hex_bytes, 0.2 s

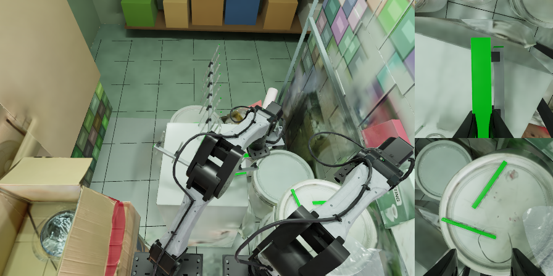R 422 676 283, 33 91 26, 61 1 -79, 40. L 181 821 463, 7 99 9, 28 7 -96, 12. Camera 1839, 1 84 54, 100 -1 0

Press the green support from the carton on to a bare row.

8008008008008008009757E280F8307EF7EC7F3FFF
